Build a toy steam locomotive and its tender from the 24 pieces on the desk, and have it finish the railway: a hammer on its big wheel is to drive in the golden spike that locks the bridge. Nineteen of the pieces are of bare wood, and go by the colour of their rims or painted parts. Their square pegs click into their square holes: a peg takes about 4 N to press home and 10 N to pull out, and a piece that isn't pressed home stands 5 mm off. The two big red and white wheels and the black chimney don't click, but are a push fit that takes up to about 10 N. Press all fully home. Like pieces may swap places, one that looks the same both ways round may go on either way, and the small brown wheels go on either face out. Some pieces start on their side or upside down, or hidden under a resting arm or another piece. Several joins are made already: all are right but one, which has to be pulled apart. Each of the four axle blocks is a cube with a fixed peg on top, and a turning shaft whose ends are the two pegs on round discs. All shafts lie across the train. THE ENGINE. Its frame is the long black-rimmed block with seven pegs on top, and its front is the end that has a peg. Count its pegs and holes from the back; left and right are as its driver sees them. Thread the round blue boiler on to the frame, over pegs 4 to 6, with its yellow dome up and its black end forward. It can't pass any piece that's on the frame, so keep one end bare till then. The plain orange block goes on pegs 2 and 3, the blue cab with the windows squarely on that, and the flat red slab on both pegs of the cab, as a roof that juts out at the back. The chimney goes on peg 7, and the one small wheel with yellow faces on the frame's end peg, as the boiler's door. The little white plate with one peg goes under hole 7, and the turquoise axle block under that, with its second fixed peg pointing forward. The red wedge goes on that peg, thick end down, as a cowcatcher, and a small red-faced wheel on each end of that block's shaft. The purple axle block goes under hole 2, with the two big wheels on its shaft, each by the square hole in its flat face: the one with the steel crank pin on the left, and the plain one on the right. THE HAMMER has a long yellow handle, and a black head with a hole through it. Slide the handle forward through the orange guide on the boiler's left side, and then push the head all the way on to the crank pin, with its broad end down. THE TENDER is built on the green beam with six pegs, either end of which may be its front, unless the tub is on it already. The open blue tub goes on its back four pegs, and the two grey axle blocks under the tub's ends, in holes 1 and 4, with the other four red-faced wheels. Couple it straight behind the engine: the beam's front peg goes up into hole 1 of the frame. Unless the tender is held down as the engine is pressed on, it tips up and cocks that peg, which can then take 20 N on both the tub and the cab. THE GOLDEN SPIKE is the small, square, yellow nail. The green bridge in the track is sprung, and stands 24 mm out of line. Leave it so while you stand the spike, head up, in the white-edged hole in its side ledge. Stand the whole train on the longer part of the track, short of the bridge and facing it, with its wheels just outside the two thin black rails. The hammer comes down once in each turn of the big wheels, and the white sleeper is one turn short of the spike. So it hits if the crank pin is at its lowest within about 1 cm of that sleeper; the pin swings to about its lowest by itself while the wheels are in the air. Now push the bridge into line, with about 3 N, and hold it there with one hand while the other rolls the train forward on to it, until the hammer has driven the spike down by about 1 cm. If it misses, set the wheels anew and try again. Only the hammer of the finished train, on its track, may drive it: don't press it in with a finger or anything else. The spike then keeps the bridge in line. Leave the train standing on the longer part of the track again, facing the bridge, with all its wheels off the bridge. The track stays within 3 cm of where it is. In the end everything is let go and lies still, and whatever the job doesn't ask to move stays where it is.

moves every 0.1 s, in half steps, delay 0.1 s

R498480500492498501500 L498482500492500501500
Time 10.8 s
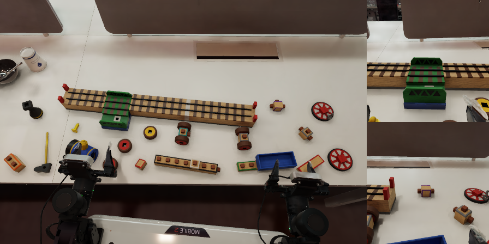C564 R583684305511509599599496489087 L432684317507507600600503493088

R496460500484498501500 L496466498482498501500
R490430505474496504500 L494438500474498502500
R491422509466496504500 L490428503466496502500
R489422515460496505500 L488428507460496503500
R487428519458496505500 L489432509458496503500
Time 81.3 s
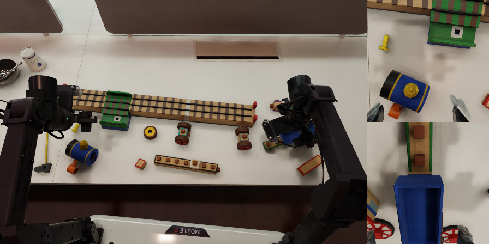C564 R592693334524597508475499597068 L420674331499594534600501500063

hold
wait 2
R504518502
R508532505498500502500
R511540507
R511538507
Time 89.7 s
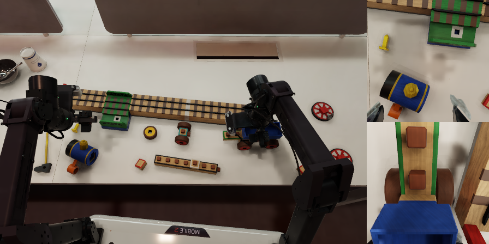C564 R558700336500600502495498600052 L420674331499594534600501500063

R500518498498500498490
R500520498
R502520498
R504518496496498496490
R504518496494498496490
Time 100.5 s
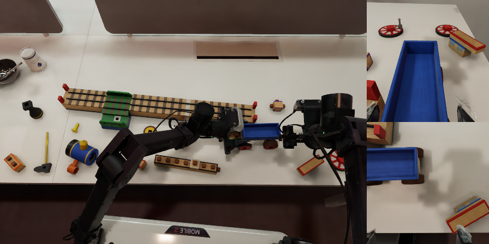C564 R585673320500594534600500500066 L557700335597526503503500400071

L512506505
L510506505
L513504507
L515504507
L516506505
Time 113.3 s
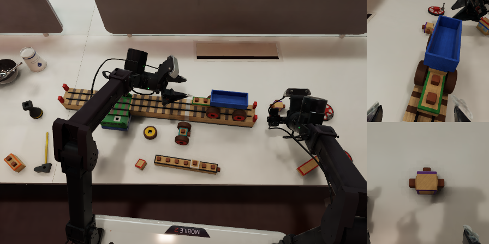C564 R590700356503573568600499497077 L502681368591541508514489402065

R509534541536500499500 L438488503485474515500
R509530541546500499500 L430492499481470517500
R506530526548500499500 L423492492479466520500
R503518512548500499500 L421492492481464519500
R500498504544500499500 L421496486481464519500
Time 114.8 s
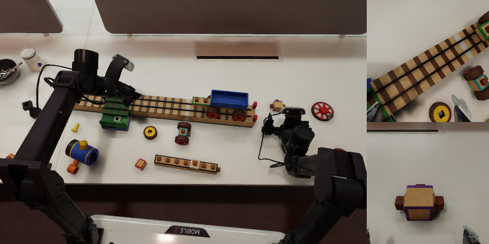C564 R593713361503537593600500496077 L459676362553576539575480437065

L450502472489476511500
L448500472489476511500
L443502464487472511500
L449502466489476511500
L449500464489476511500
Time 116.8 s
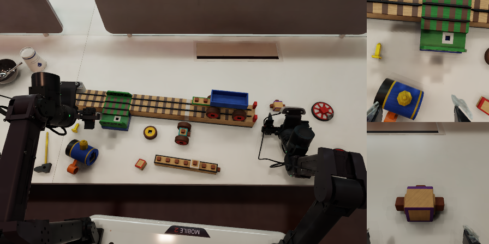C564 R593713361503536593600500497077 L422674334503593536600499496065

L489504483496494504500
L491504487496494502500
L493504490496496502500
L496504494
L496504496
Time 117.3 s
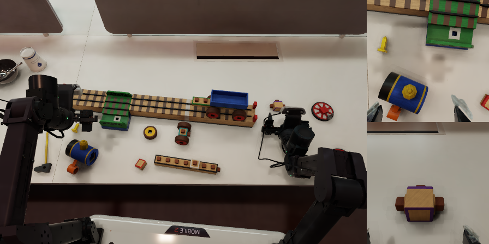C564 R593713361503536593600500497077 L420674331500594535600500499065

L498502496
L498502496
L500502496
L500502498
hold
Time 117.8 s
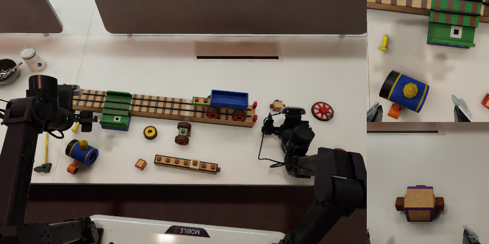C564 R593713361503536593600500497077 L420674331499594534600501499065

hold
R501508520504502500500
R503514536508502499500
R504514530506502500500
R502508526
R502506526
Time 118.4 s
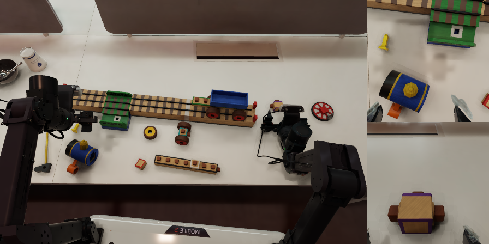C564 R593715366504533594600499496077 L420674331499594534600501499065

R502510524
R503512514
R503510512
R503512512
R503512512
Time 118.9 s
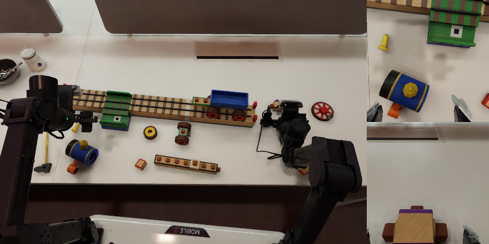C564 R593715371504532595600499496077 L420674331499594534600501499065

R503514512
R503512514
R501512510
R500510502
R502508498
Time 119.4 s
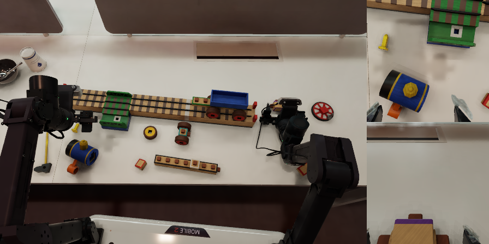C564 R594716374504532595600499496077 L420674331499594534600501499065

R502506498
R502508498
R502508498
R502506500
hold
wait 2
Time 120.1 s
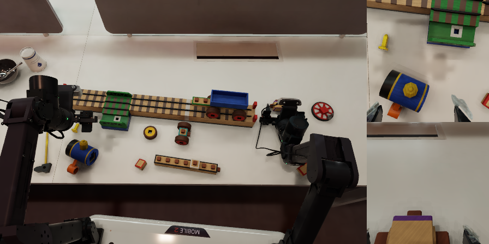C564 R594717374504533594600500496077 L420674331499594534600501499065

hold
R500500500502500500460
R500500500502500500460
R500498500502500500460
R500496500500500500460
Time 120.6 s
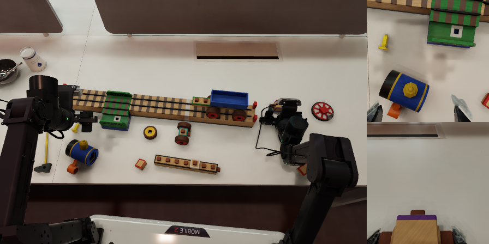C564 R594718374504533594600500495058 L420674331499594534600501499065

R500496500500500500460
R500498500500500500460
hold
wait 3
R500476500 L500500500500500500486
R500454500 L500500500500500500486
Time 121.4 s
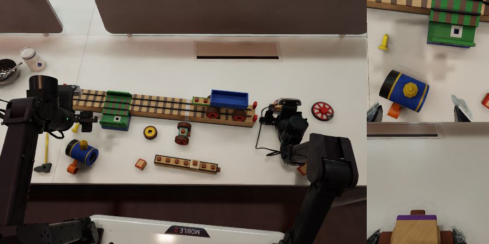C564 R594717374504533594600500495058 L420674331499594534600501499063

R498432498 L500500500500500500491
R498426496
R498454496
R493456492500500500490
R489448487500498502490
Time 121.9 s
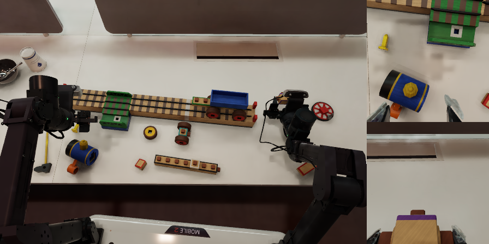C564 R594703373505532594600500495058 L420674331499594534600501499051

R487426483
R491448489502498500490
R485458483502498498490
R480454477
R476432474504496496490
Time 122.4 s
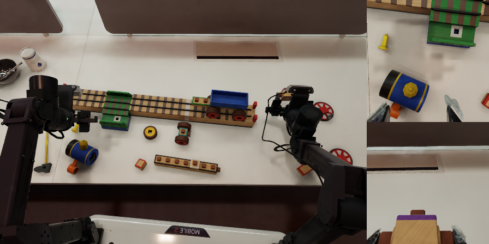C564 R591690370504531595600500496058 L420674331499594534600501499051

R485450481504496496490
R480460477500496494490
R474460470499494490490
R465442466503492488490
R478458478503494490490
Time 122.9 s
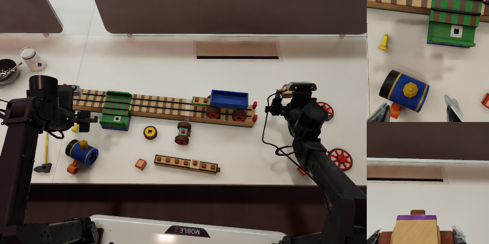C564 R585675364501527596600496500058 L420674331499594534600501499051

R474468474499494488490
R465466466499492482490
R457452461503488480490
R472466474503492484490
R468478474501490480490 L512502505497498492500
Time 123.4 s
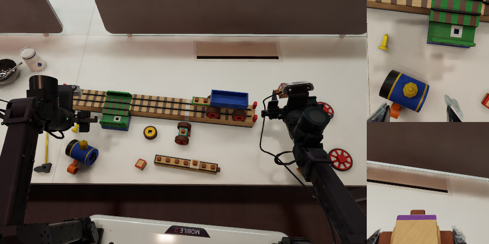C564 R577663356497524597599485507058 L420674331499594534600501499051

R457478467498486472490 L527506508495496486500
R456472469500486474490 L533506510495498484500
R456476471502484470490 L551510512490496477500
R452478471501482464490 L567512515486492469500
R465484483502488474490 L553510510488494475500
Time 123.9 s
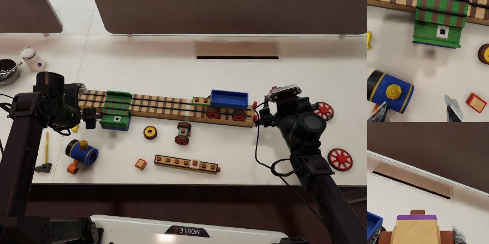C564 R567658349491525596593468517057 L427676333508595529599490503051

R465490487502488472490 L555508506486494475500
R459492483502484468490 L565508509482492471500
R467492486502486476490 L555506506486494477500
R465494489502486474490 L554506502482492477500
R457498489502484466490 L564506501478490474500
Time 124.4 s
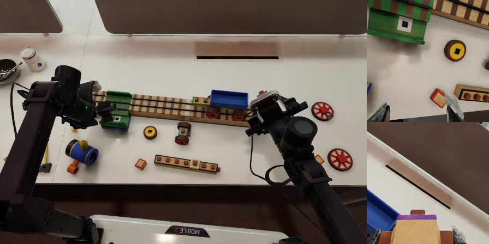C564 R558657344485527595582449527057 L439678335524595519596473510051

R445500486503478460490 L582510500472490468500
R447504488503478460490 L584508496468488468500
R447510488503478460490 L582504494468486470500
R447514490503478460490 L582504492466486472500
R447522492501478458490 L579504488464486475500
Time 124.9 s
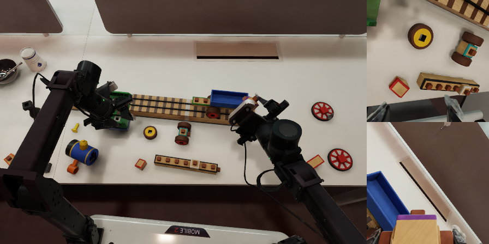C564 R545659340476531592555427540057 L458680335544590500586458528051

R447526492501478458490 L579502486462488477500
R445530490501478460490 L577500484460488479500
R445534488501478460490 L577500482460486479500
R447540486501476460490 L573498481459486481500
R447542486501476460490 L573496481459488483500
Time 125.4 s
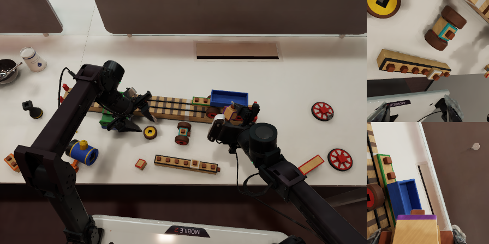C564 R533666337470539587526415546057 L474682333556581483577456546051

R449548482501476460490 L571496479457488485500
R448554478501476460490 L570496475455488487500
R452558471499476462490 L566496475455488489500
R455560467499476462490 L566494475455488489500
R474538480500484474490 L543492483469492492500
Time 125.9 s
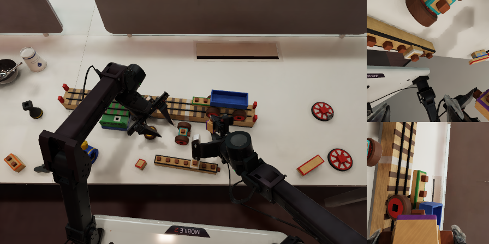C564 R521677331466548581491413548057 L489682329564568465569468565051

R478536478500484474490 L539492481469492494500
R478534474500484474490 L541492483469492494500
R476538472500484476490 L543494481469494494500
R484530473500484478490 L537494483472494496500
R488522475503486480490 L529492486474494496500
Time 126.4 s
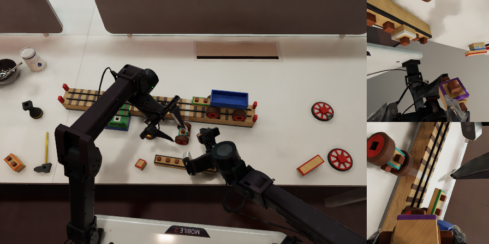C564 R515684324465554576469416545057 L498683326568558455565481573051

R488516477503488482490 L527492486476496498500
R493514480501490486490 L525492486480496497500
R495510486501492488490 L521492488482496497500
R495508486501492488490 L517492491484496497500
R495506486501492490490 L517494491484498497500
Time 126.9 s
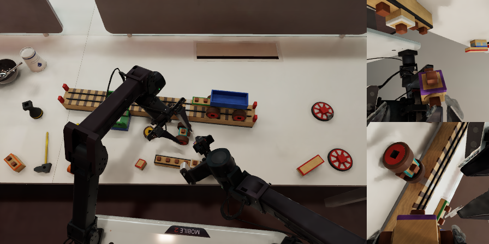C564 R513687319464557574456420541057 L503682324569553450563490577051

R497504484503492490490 L519492489484498497500
R497504484503492490490 L519492489484498497500
R497504490501494492490 L513492491488496497500
R500504498 L508492495490498497500
L504494496494498496500
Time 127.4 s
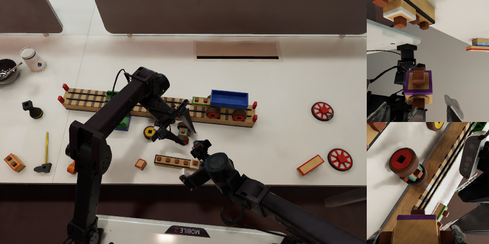C564 R512687317463558573450422537057 L506683323569549447563496578051

L504492496494498496500
L504494496496498496500
L504490498
L502492498
L502494498
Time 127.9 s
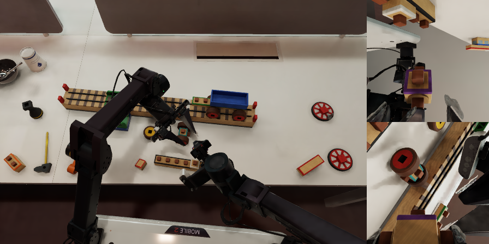C564 R512687316464558573449422537057 L506682322570547447562497579051

L500496498
hold
hold
hold
hold
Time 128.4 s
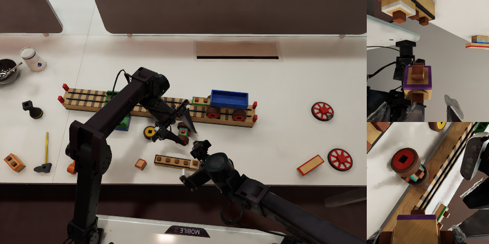C564 R512688316464558573449422537057 L506682322570547447562496579051

L515510487
L526518476500502500500
L527516482
L523514488
L519512491
L521512488
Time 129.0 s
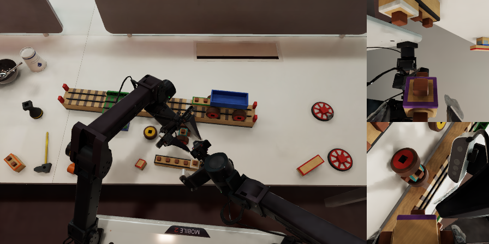C564 R512688316464558573449422537057 L510685318570547446563498578051

L518508493
L512506497
L512506497
L514508495
L514508493
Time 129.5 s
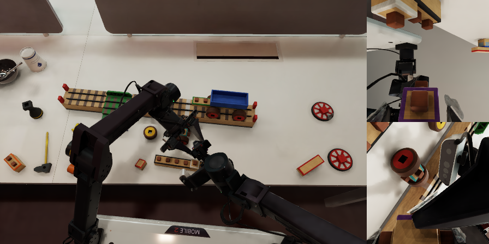C564 R512688316464558573449422537057 L513687315570547446562498578051

L514508495
L510504497
L506502502
L504500502
hold
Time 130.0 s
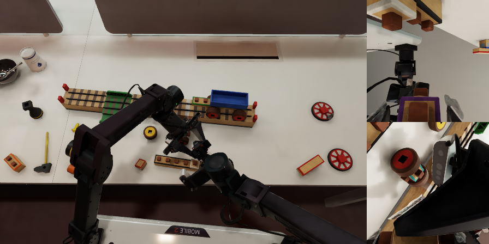C564 R512688316464558573449422537057 L515688314570547446562498578051

hold
L502500502502500500460
L502500502500500500460
L500500500500500500462
L500500500500500500470
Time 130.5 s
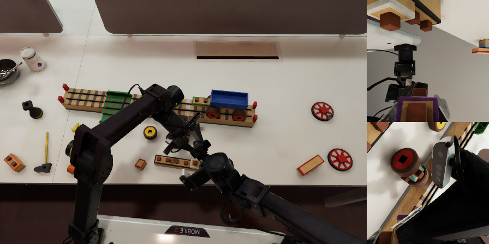C564 R512688316464558573449422537057 L516688314570547446562497578031

L500500500500500500470
L500500500500500500470
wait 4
R500500500500500500516
R500500500500500500516
R500500500500500500514
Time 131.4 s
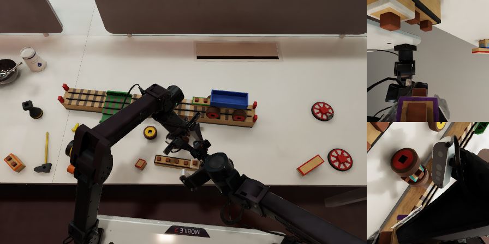C564 R512688316464558573449422537064 L516688314570547446562497578031

hold
hold
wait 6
R509488483 L500496504508502495490
R516474467 L500494506515504489490
R525466458498504500500 L501488510525506482490
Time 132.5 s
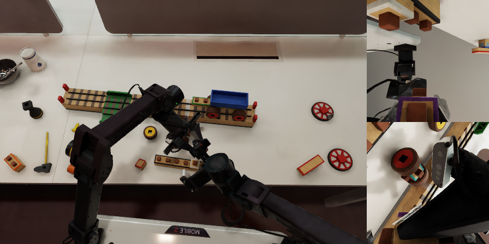C564 R513686315463558573449422536072 L516688314570547447563495578031

R531472456496506500500 L499486514530508478490
R538480475490514503500 L499484516534510475490
R542484493486522507500 L499484516536510473490
R547494511483530509500 L499482514538510473490
R552498520481536511500 L499482516538510473490
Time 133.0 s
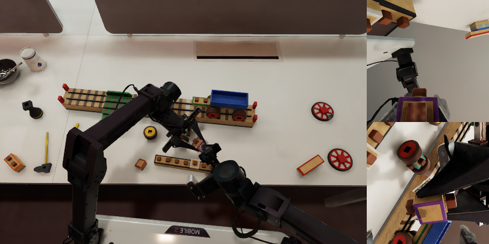C564 R520679309467561572455423545072 L515685317575547453564468570031

R552502528481538515500 L501480516538510475490
R548506529481538515500 L499482516538510475490
R546510529481538515500 L499480514540510475490
R544510529481538515500 L499480516540510475490
R546510527481538517500 L499478514540510477490
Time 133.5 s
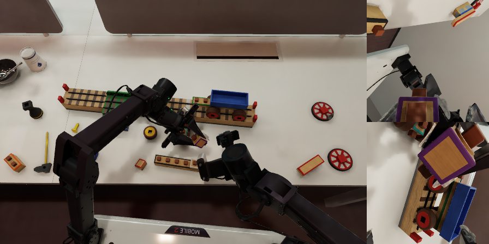C564 R531679317483568571479427565072 L515681320580545461560439552031

R546510527483538517500 L497478514540510477490
R546512527483538517500 L497478514540510477490
R546514527483538517500 L497478514542510477490
R548514525485540517500 L497478512543508479490
R548512523485540517500 L497476512543508479490
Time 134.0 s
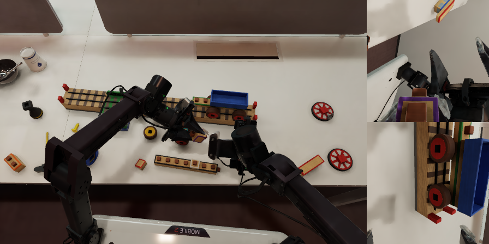C564 R542681324495575566510435575072 L514676322584542467551418527031

R550512520485540517500 L497474514543508479490
R552514520485540517500 L497476514545510479490
R551516518487540517500 L497476512545510481490
R551516518487540517500 L497474510545508481490
R551514516489540517500 L495474510545508481490
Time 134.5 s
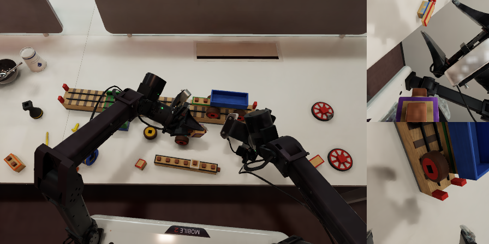C564 R554684331506581558541445573072 L513671323588539474540408497031

R553514514489540517500 L495472510547508481490
R553516512489540517500 L495474510547508481490
R553516512489540517500 L495474510547508481490
R553516508489540517500 L495472510547508483490
R555516506491540517500 L495472508547508483490
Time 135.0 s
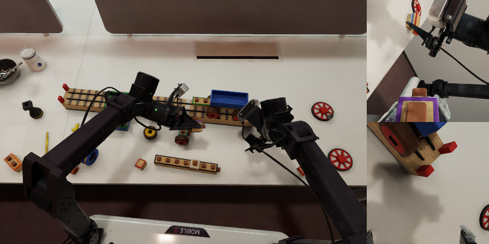C564 R569687336513587548571458557072 L511665325592534481525410464031

R554518504491542517500 L492472507547506483490
R554518504491542517500 L492474507547506485490
R554516502491542517500 L493472509547506485490
R556516500491542515500 L492472507547506485490
R556516498491542515500 L492472505547506485490
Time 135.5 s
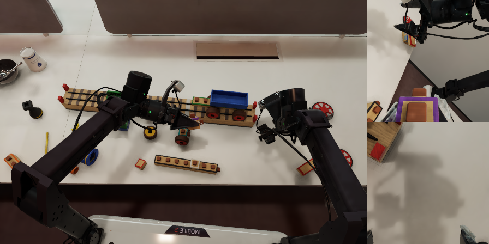C564 R581690338517591539588469535072 L510660325595529486515422439031

R556518496493542515500 L492472505549506484490
R556518494493542517500 L492472505549504486490
R556516492493542517500 L490472505549504486490
R555516490493542515500 L490472505549504486490
R553516488493542515500 L490472505549504486490
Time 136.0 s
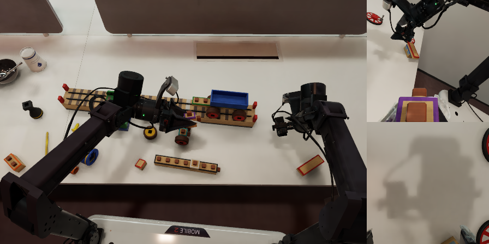C564 R595693338518594529598480505072 L508655325597523490505445416031

R553518484493542515500 L492472503547502489490
R553518484493542515500 L490472501547502489490
R553516482493542515500 L492478503541502491490
R553516480495542514500 L494484504533500492490
R552516476495544514500 L496490504522500494490
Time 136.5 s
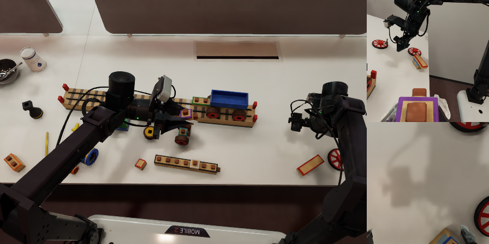C564 R609696336516597519596489473072 L506650324598518494499472404031

R550516476493544515500 L498494506512498497490
R548514474493544515500 L498496506508498497490
R548514472493542513500 L500496506506498500490
R548514468495542512500 L501496508506498500490
R548514468495544512500 L501498508
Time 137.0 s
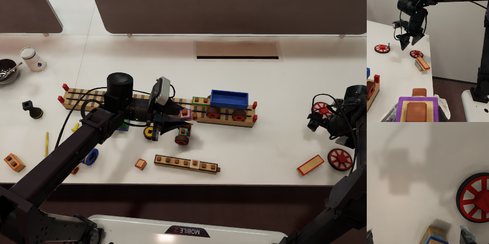C564 R624700331512599510580496440072 L505649323598516494498477403031

R546514467495544514500 L500498506
R544514465493544515500 L500498506
R539512463493542513500 L500500506
R536510465495540512500 L500500504
R522508474495528508500
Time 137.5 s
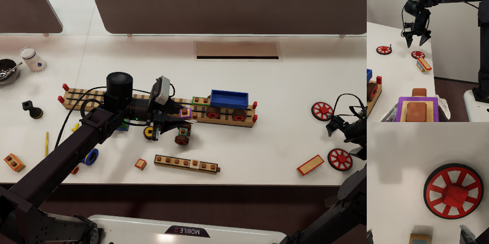C564 R635702326507600505558500419072 L505649324599516495499479402031

R516506477497524508500
R512506477497520508500
R511504479497520508500
R513504479494518506500
R505504486496512504500
